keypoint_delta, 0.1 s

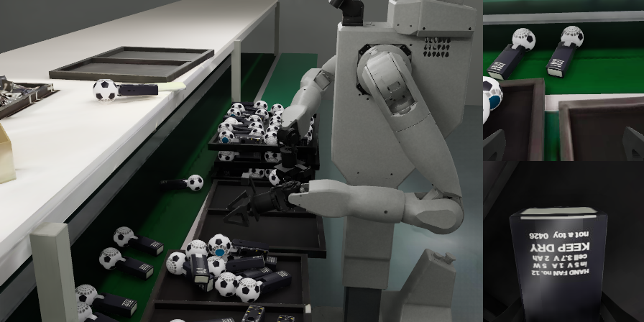R 188 812 1953, 11 99 12, -79 15 -59, 45. L -37 739 1555, -93 36 12, 14 3 99, 89. Camera 880, 0 34 94, 100 0 0

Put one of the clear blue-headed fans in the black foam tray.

R505528498469506475540493527 L501501498
